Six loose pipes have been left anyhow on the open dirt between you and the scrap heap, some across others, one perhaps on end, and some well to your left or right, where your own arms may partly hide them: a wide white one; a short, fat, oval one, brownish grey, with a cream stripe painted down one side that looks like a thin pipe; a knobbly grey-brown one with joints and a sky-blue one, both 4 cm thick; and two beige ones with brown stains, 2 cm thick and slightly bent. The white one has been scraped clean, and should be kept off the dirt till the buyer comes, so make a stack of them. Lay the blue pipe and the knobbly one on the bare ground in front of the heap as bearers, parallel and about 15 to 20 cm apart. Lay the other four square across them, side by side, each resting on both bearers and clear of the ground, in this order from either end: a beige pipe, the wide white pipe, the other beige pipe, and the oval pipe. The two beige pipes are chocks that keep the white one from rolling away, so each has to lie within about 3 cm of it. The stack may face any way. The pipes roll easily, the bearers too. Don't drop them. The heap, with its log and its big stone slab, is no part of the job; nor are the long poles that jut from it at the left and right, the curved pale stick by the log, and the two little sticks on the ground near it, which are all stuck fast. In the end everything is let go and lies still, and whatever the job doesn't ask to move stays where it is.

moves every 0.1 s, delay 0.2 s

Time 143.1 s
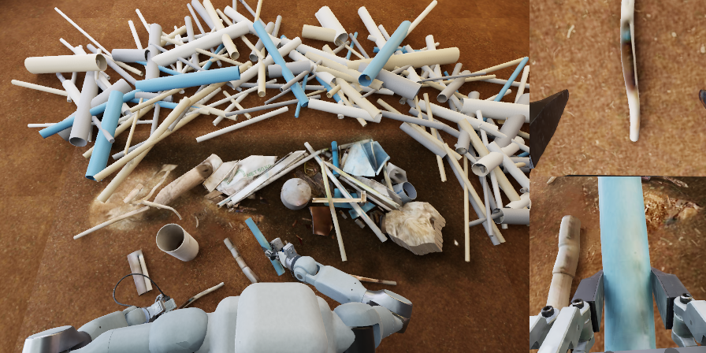C566 R501856317445571544576521561037e619771245 L401859241523596516553502415100e370699216

R505514505499498489490e494489546
R512513507499498488490e495487541
R516512508500498488490e495487536
R516508510501498490490e495487530
R516507508501499491490e496488524
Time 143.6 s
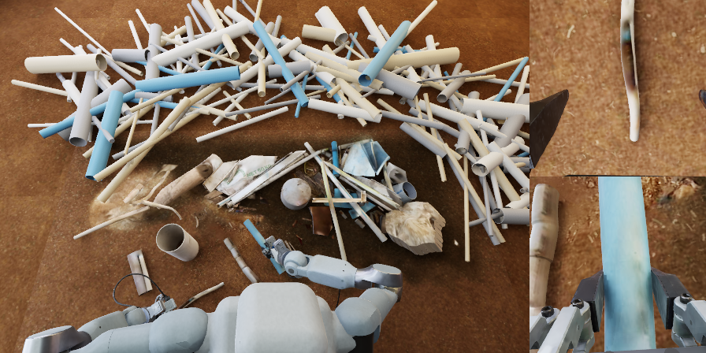C566 R503863318459582540578509562037e616767265 L401859241523596516553502415100e370699216

R514505508501500493490e497491517
R508503505500499496490e498495510
R504501504e499498505
R501499503
R500499502
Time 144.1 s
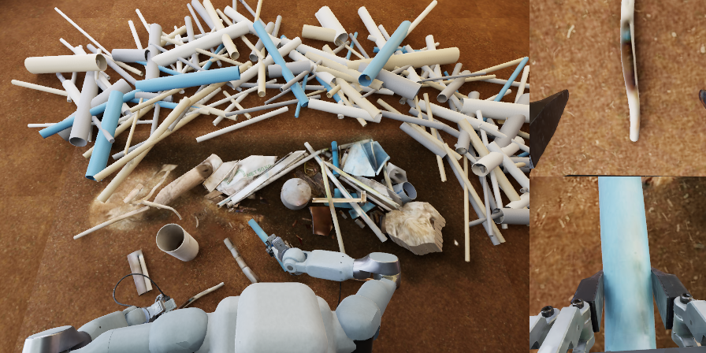C566 R509867321468586540577500563037e614763274 L401859241523596516553502415100e370699216

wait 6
R500514501
R500528501501501500490
R502537499
R503540497
R503525499
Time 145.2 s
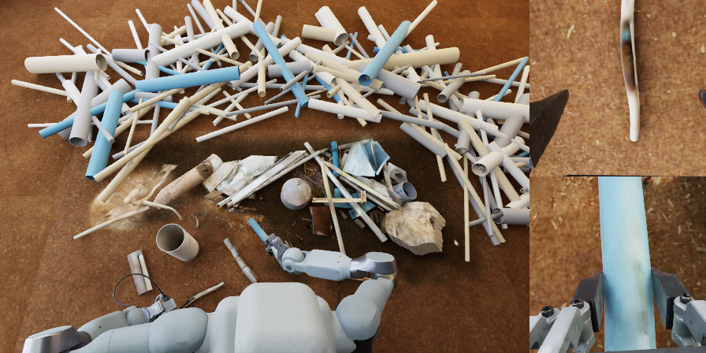C566 R509873322468585541578499563037e611764274 L401859241523596516553502415100e370699216

R504516499
R500512500
R500513498
R501512498
R501507499500500500514
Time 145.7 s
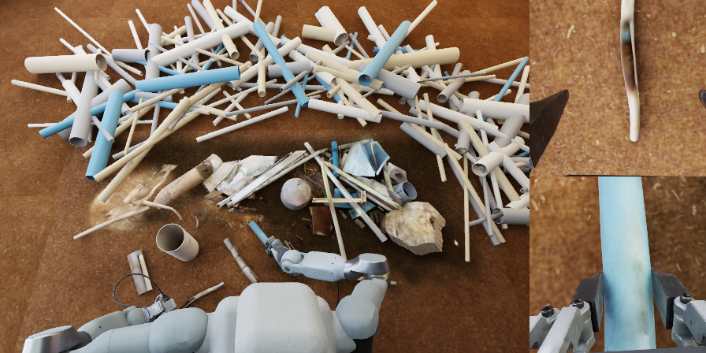C566 R509884322468586541578499563037e607768274 L401859241523596516553502415100e370699216

R501503499500500500513
R500501499500500500511
hold
hold
hold
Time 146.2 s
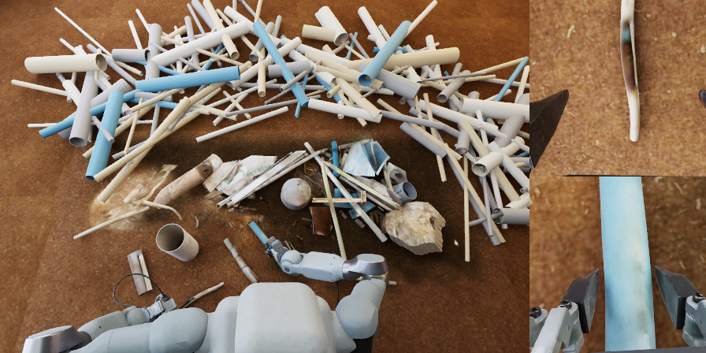C566 R509885322468586541578499563049e607768274 L401859241523596516553502415100e370699216

hold
R502486496
R505471494
R503453495500500500540
R501441497501500501540
R499436498501499502540
R502437497500499501522
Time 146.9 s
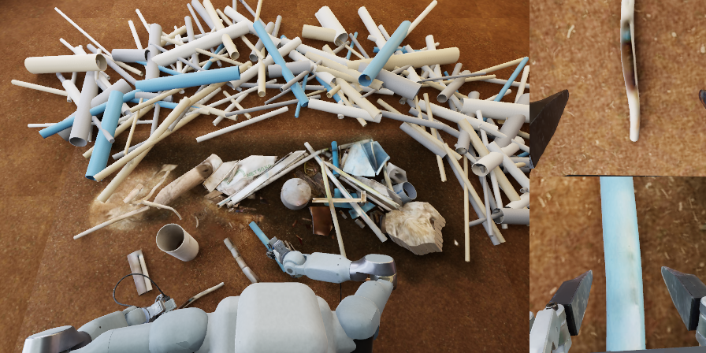C566 R512870319470586541578498562079e615762272 L401859241523596516553502415100e370699216

R513440496501500501510
R522443493e533461495
R533452488e536454489
R536455488
R540459485
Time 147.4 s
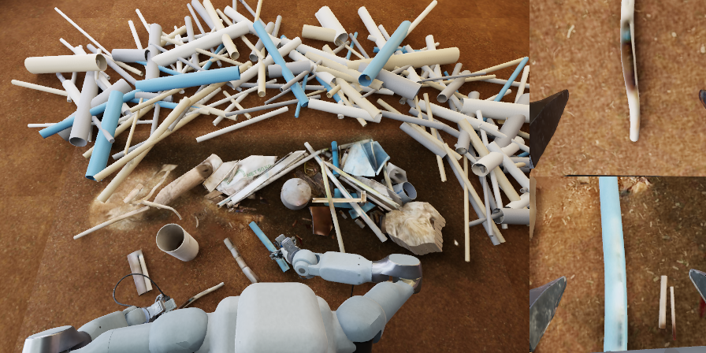C566 R522843316469586541578498562100e630746267 L401859241523596516553502415100e370699216

R540458485
R538460486
R536461487
R520476494
R505491500
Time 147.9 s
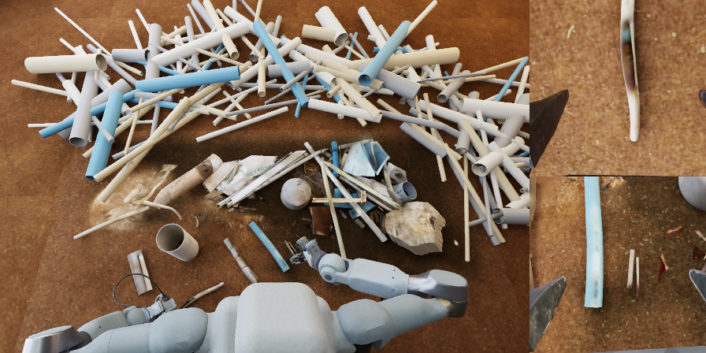C566 R542825309469586540578499562100e644726254 L401859241523596516553502415100e370699216

R499498500
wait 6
R503502504e500500499
R511509514502501501500e501499497
R527520526505502500500e501498494
R543529533507502499500e502497492
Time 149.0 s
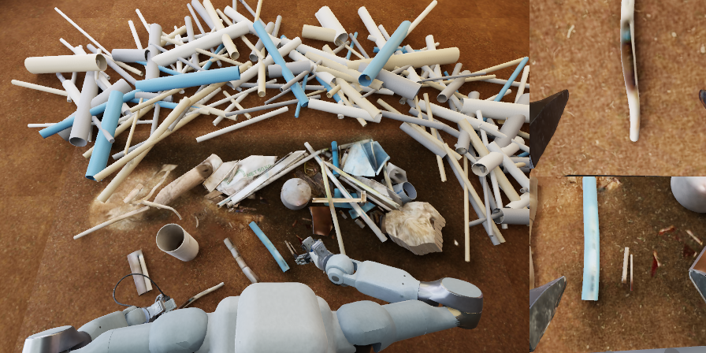C566 R545821309468585542578499563100e647719247 L401859241523596516553502415100e370699216

R557536534508500498500e502496489
R572541529509496496500e502495488
R585546516507492494500e502493487
R594548497504487491500e502492487
R601548477500483488500e502492488
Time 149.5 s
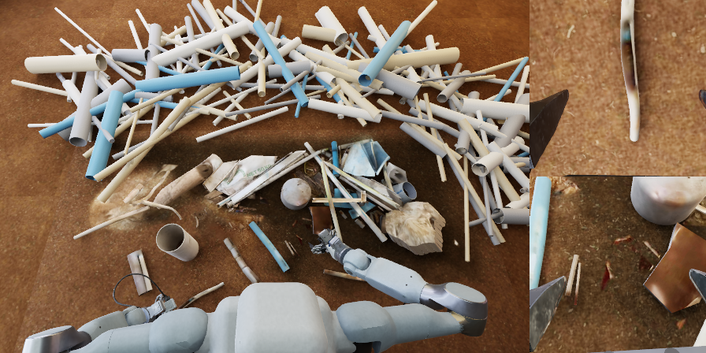C566 R572838326464577553572487568100e648717242 L401859241523596516553502415100e370699216

R605546455495480487500e502491489
R608541436490478486500e501491490
R608533423486478486500e501491491
R601521419484481487500e501492493
R589511424484484488500e501492495
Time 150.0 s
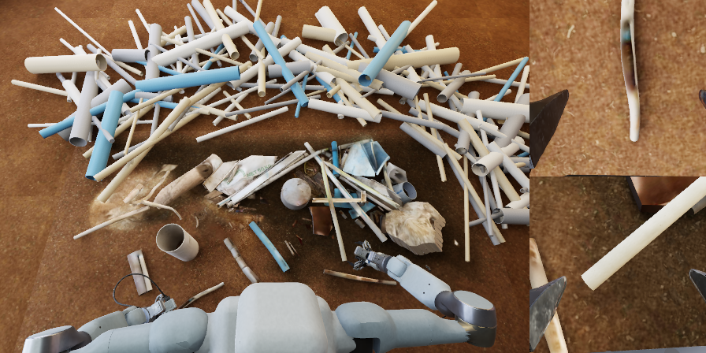C566 R616857305463587533539483590100e649713237 L401859241523596516553502415100e370699216

R569503439487488491500e500495496
R542500463492494495500e500497498
R518500485497499498500e500500499
R503500497
hold
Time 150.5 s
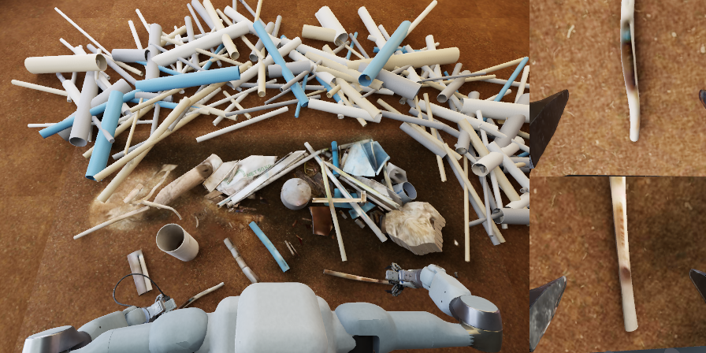C566 R650861275473596505516499599100e649710235 L401859241523596516553502415100e370699216

hold
hold
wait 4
R487508502500499500464
R475516504500499500464
R472516504499500501474
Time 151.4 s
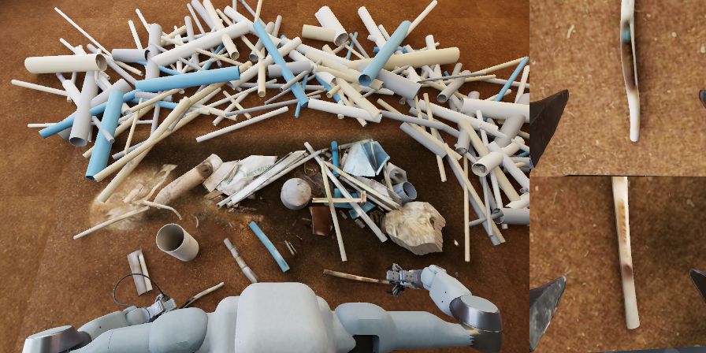C566 R650862276474596506516499599091e649711235 L401859241523596516553502415100e370699216

R473516503499500501492
R473519503
R467521504
R477514501
R485520501
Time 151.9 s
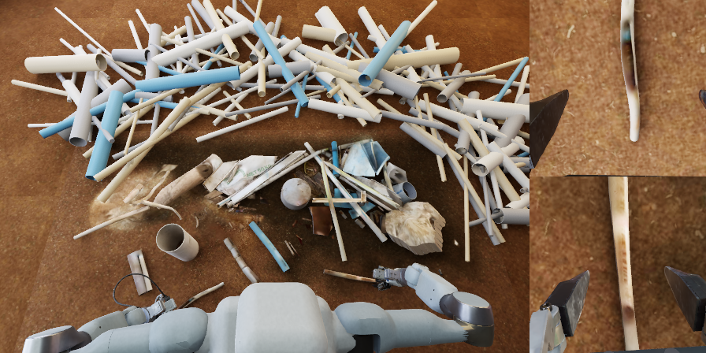C566 R637870278473596505516499599065e648716238 L401859241523596516553502415100e370699216

R489530500
R490525499
R498515498
R502512499
R499513499
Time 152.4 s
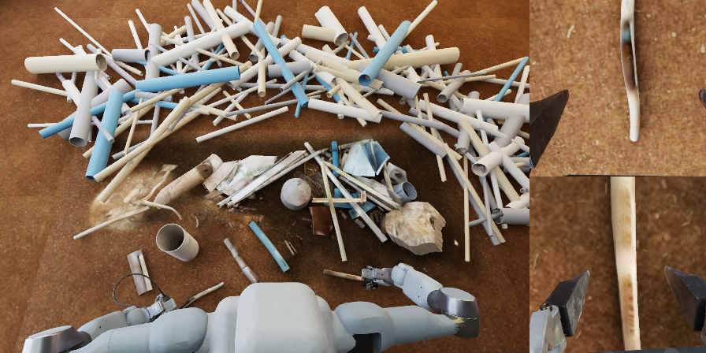C566 R629881279472596505516499599065e646725241 L401859241523596516553502415100e370699216

R498513499
R499512499
R499512499
R500507499500499500460
R500503499500499500460
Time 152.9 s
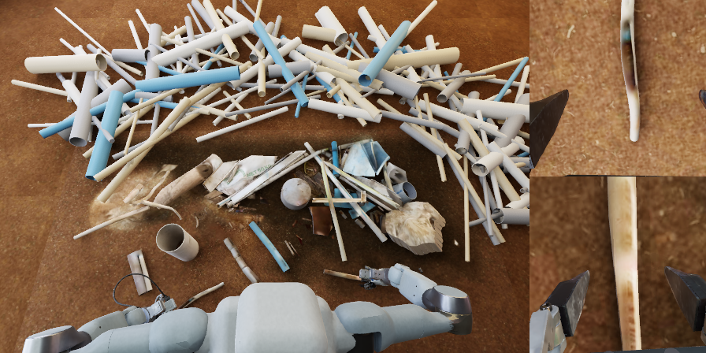C566 R627887279473596505516499599065e645730243 L401859241523596516553502415100e370699216

R502501499499500500460
R501501499499500500464
R500501500500500500476
R500501500500500500480
R500501500500500500480
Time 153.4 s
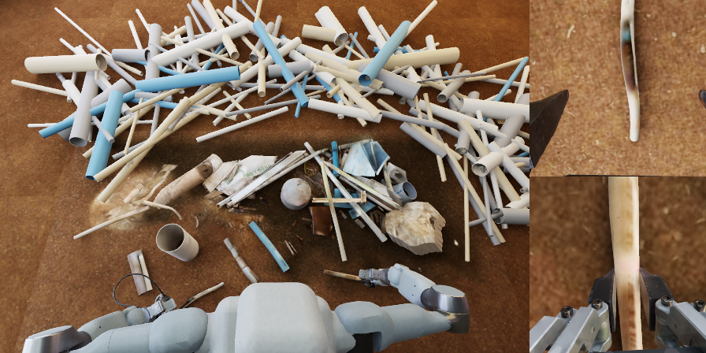C566 R628887279472596504516500599020e645731243 L401859241523596516553502415100e370699216

R500501500500500500480
R500490501
R500480501
R497466502
R491458503
R482453506
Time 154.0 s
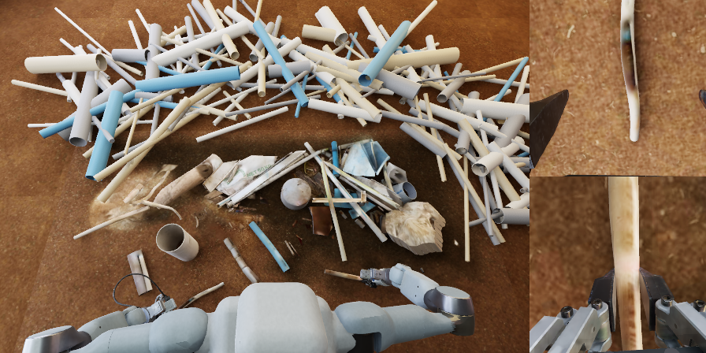C566 R628882278473596504516500599020e646726241 L401859241523596516553502415100e370699216

R476453507
R473453508
R473453508
R473454508
R473454508
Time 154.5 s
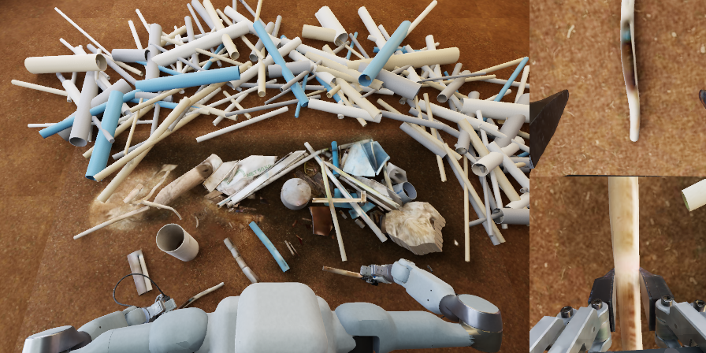C566 R619857281473596504516500599020e649707233 L401859241523596516553502415100e370699216

R475456507
R478459507
R486476504
R494492503
hold
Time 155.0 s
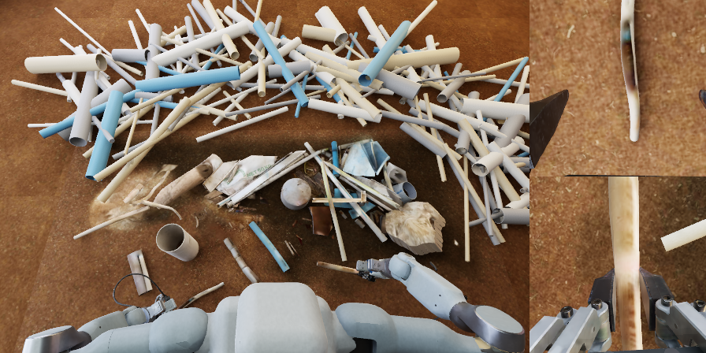C566 R609838283472596505515500599020e648696227 L401859241523596516553502415100e370699216

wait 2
R486502504500498500490
R472505507500495500490
R471504506500495501490
R472504507500495500490
R470506509500494500490
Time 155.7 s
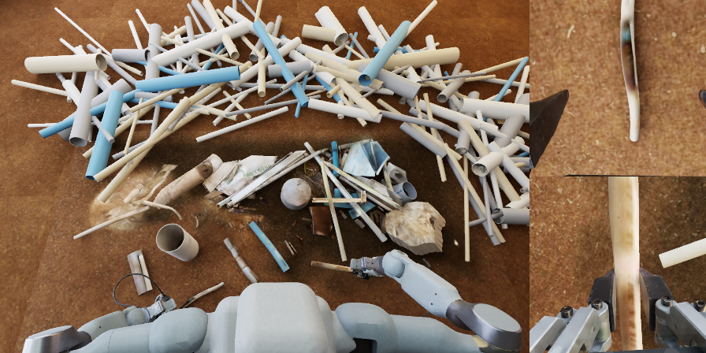C566 R602839285473596503512500599020e649699229 L401859241523596516553502415100e370699216

R461505510501493502490
R477503506501496500490
R476503505500495500490
R471505507500494500490
R462506510500493501490
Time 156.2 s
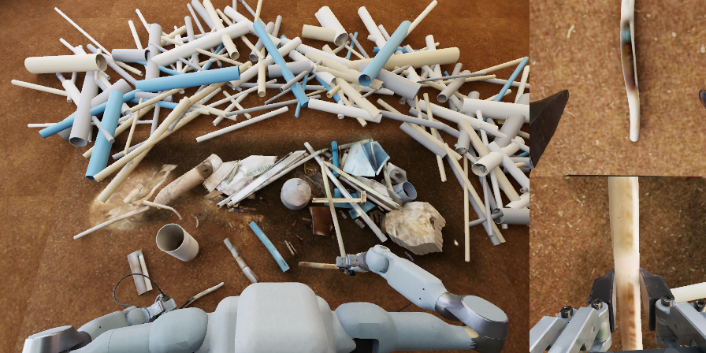C566 R588842288474596501502500600020e649709235 L401859241523596516553502415100e370699216

R477503506500496501490
R476503507500496501490
R472506508500495500490
R463506510501493501490
R479503506500496500490
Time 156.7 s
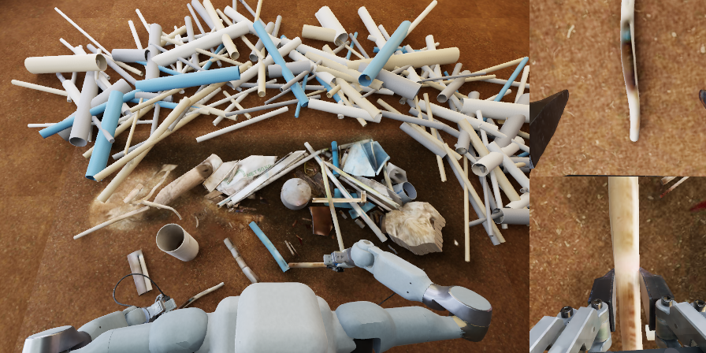C566 R575845291473596498493500600020e648718241 L401859241523596516553502415100e370699216

R478504506500496500490
R472507508500495500490
R464507509500494501490
R480504506500496500490
R480504506500496500490
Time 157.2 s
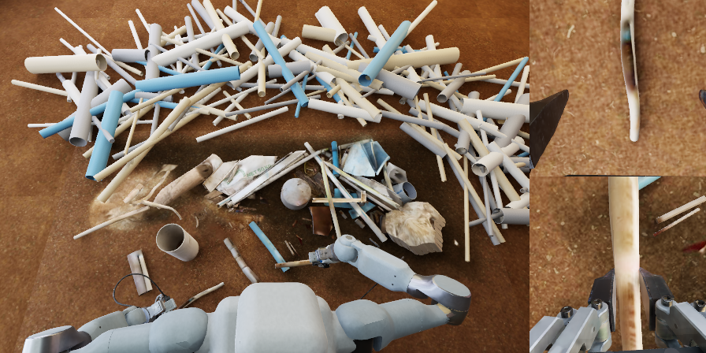C566 R558848295473596496483499598020e643731251 L401859241523596516553502415100e370699216

R473507507500495499490
R464507508500493500490
R479505506500496500490
R481505507500496500490
R474507508500495499490
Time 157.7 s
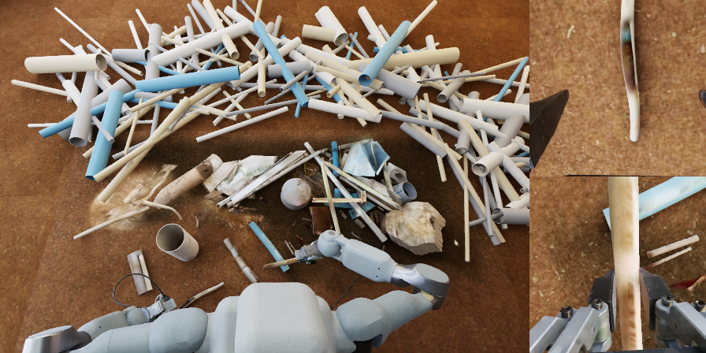C566 R546850298473596494474499597020e637741260 L401859241523596516553502415100e370699216

R464507509500494500490
R479505506500496500490
R481505506500496500490
R474507508500495499490
R465507509500493500490
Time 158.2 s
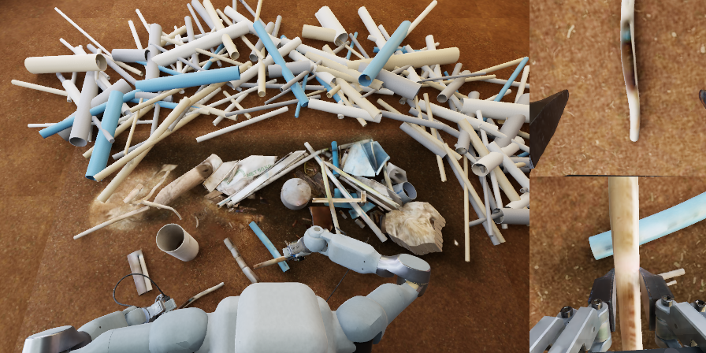C566 R533853301474596492467499594020e628748270 L401859241523596516553502415100e370699216

R480505506500496500490
R482506507500496500490
R474508508500495499490
R465507509500493500490
R480505506500496500490
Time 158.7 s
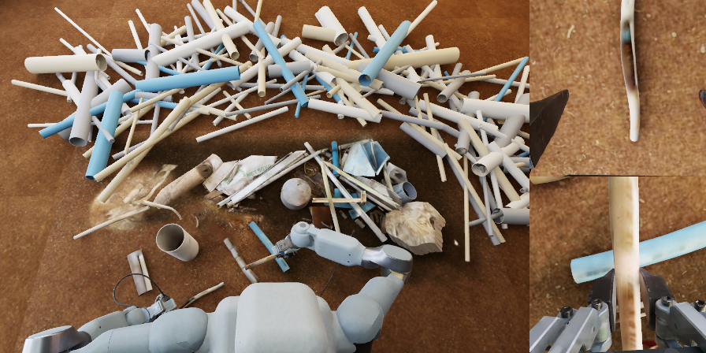C566 R518856304475596489457499590020e617754280 L401859241523596516553502415100e370699216

R482506507500496499490
R474508508500495499490
R464507510500493500490e466514515
R481505507500496500490e479510506
R480505506500497500490
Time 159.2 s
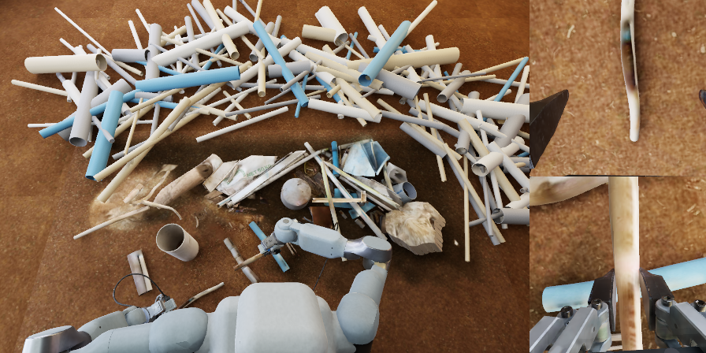C566 R503859308477596487448499585020e603759288 L401859241523596516553502415100e370699216

R474508507500495499490
R465508508500493500490
R481506507500496500490
R490516505500498499490
R489528505500498499490
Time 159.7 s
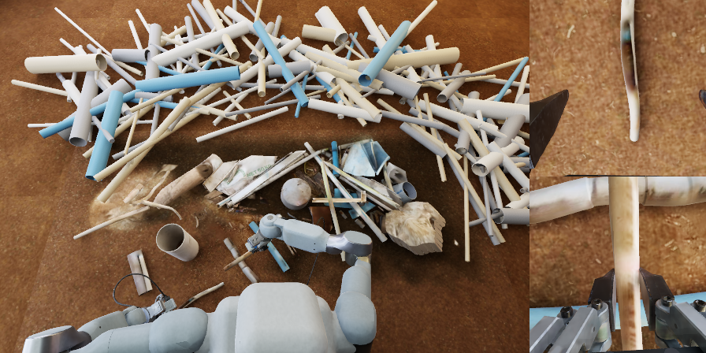C566 R490861311477596485441499581020e589763293 L401859241523596516553502415100e370699216

R486528502499498500490
R496526500
R501524501
R503520499
R501515498
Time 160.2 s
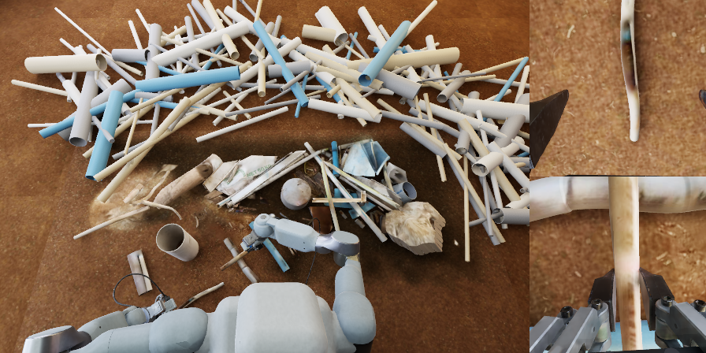C566 R486872312478596484439499579020e581766293 L401859241523596516553502415100e370699216

R501509498500499500514
R500504498500499500513
R500501499500500500511
hold
hold
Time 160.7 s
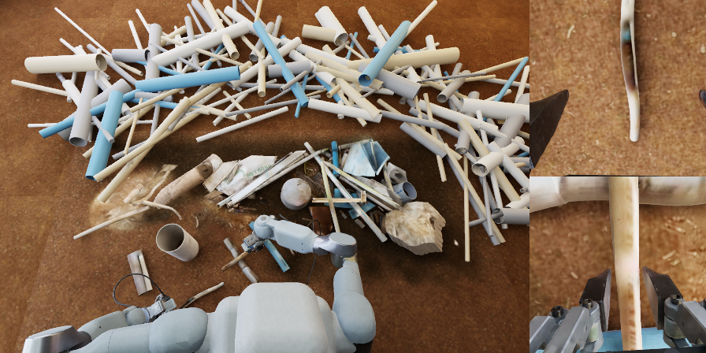C566 R486877312478596484439499579031e579767292 L401859241523596516553502415100e370699216

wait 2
R502487500
R503474502
R501456505501500500540
R501445505501499500540
R507443503500499501540
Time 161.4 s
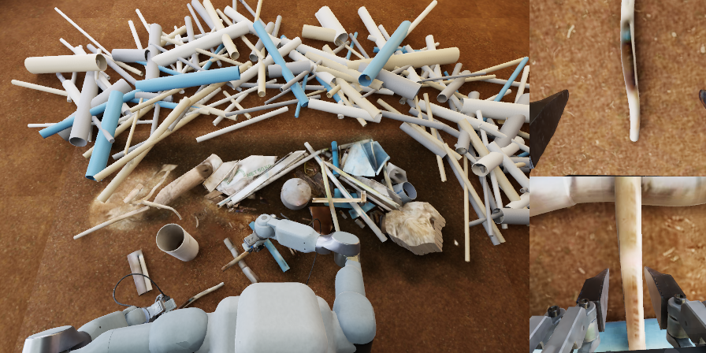C566 R488870312479596484440500580038e582765293 L401859241523596516553502415100e370699216

R516446503501499501539
R525462502501499501527
R528474501500499501515
R531482500
R518487501
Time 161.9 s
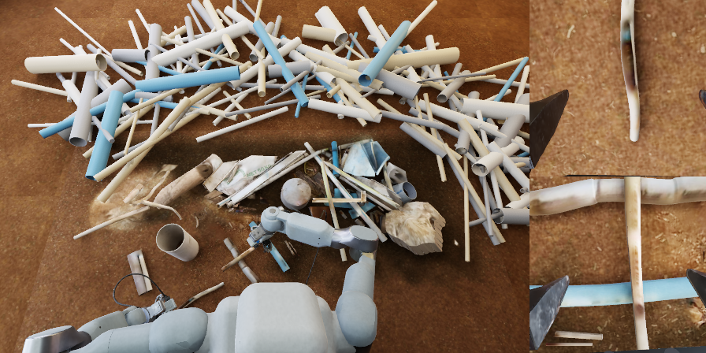C566 R498847313479596484439500579100e596755296 L401859241523596516553502415100e370699216

R518487501
R526484499
R533482502e530477493
R518488501e518482499
R519488502
